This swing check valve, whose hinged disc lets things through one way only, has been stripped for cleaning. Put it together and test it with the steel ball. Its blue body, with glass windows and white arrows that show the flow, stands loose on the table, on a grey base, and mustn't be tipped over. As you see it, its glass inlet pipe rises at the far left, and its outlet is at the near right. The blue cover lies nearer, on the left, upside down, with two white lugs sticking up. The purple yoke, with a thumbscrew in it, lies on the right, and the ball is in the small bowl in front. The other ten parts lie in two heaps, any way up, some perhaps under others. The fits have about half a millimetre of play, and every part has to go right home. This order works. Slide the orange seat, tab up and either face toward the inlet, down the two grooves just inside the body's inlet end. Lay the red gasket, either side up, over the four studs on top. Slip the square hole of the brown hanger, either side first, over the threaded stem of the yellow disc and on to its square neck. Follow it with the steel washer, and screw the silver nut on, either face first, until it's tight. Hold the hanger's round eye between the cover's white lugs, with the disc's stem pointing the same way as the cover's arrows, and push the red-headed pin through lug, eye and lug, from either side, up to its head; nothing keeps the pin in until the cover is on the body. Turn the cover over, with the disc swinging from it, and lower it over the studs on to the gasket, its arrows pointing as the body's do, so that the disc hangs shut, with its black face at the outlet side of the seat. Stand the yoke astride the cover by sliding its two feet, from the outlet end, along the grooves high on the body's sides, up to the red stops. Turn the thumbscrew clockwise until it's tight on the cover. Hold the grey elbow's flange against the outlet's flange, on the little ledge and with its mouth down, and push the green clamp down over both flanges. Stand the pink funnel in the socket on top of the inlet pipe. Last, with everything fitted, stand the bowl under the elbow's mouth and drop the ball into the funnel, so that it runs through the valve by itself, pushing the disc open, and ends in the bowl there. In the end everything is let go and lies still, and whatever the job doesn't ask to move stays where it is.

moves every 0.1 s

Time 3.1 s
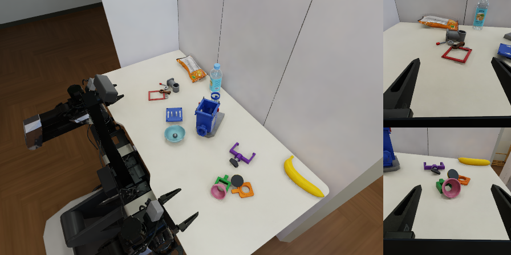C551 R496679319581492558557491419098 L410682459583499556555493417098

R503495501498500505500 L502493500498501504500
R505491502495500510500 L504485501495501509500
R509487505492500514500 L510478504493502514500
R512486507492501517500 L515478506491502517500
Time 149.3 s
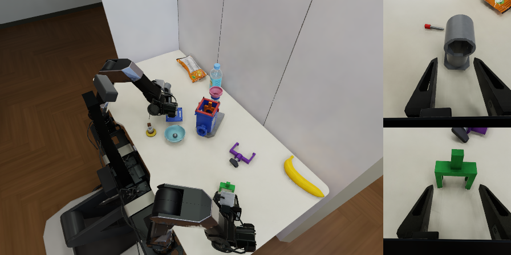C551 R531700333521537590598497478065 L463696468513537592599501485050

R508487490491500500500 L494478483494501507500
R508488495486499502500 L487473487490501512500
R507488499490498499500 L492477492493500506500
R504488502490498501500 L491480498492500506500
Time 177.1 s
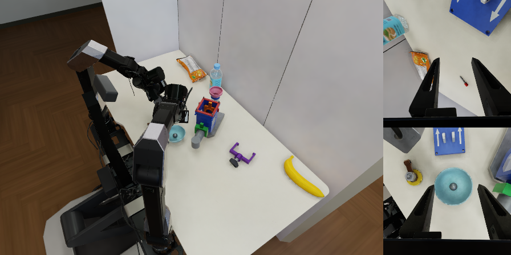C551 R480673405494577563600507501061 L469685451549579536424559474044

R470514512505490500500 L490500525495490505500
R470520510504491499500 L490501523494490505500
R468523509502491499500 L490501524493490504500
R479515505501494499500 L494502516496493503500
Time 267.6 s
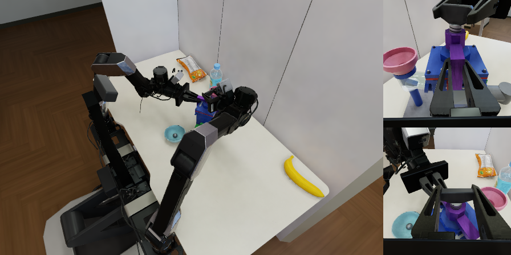C551 R514649418444511582583499556043 L508661419592499460460500408016

R499500500500500501460
hold
hold
hold
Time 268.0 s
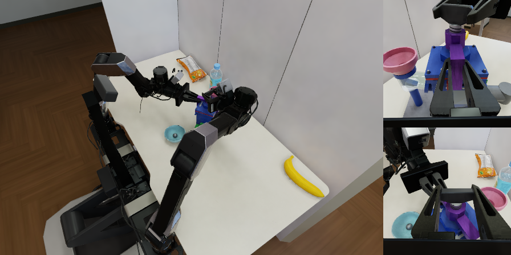C551 R514649418444510582583499556043 L508661419592499460460500408016

hold
R499500501500504500490
R499499502500508500490
R501501502499513499490
R501499501500516499490
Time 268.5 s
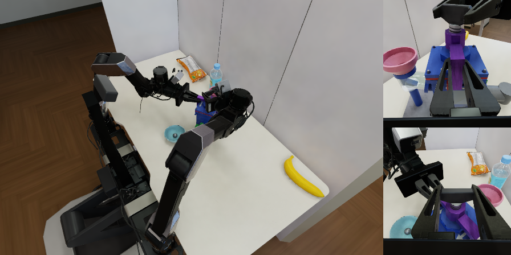C551 R514649418456511589590500544043 L508661419592499460460500408016

R502499501501518499490
R502499501501519499490
R502499501501519499490
R502499501501518499490
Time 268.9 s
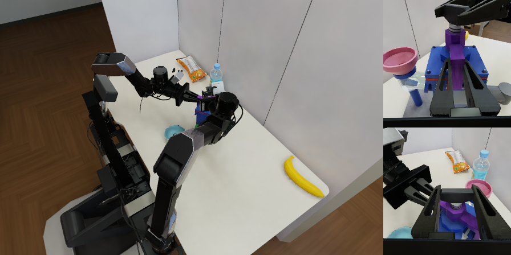C551 R515649418481511598598501519043 L508661419592499460460500408016

R502499501501518499490
R502499501500519499490
R502499500500519499490
R501499500501518499490
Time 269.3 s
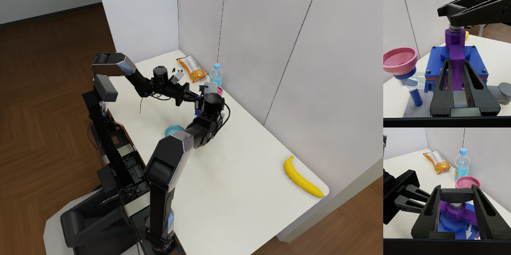C551 R516649418504511599600500496043 L508660419592499460460500408016

R501499501501517499490
R501498501501517500490
R500499501501518500490
R500499500501518499490
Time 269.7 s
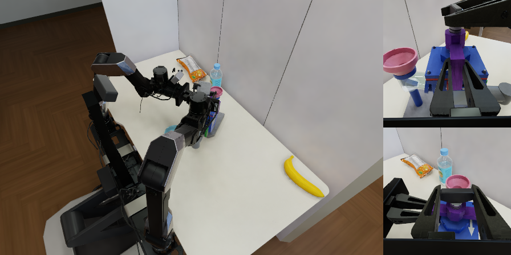C551 R517649418533511594594500467043 L508660419592499460460500408016

R501500501500517499490
R501500501500517500490
R501500501500518500490
R501500500500518500490
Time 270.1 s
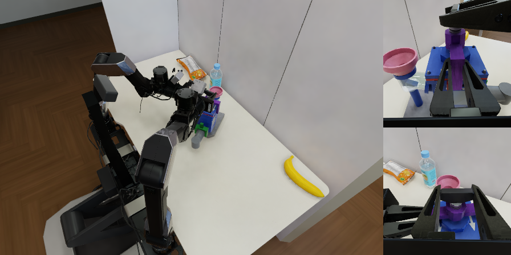C551 R518649418556511582583500444043 L508660419592499460460500408016

R501500500500518500490
R501499500500518500490
R501500500500516500490
R500500500500515500490
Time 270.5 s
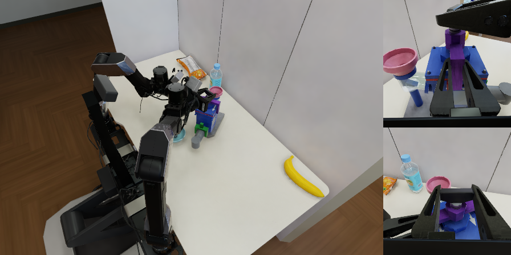C551 R518649417572511568569500427043 L508660419592499460460500408016

R500500500500512500490
R500500501500509499490
R500500501500504499490
hold
